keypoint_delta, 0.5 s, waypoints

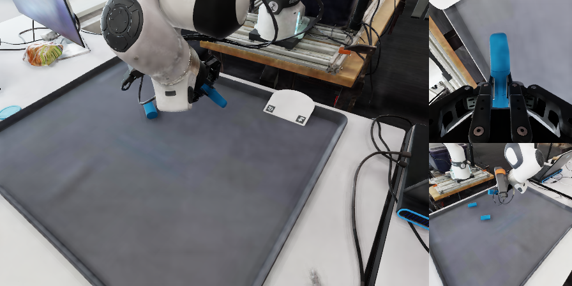R -40 383 561, 26 74 62, -73 57 -38, 18. Camera 474, -5 72 70, 100 6 0

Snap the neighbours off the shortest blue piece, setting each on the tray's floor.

R502540542495458531524444549
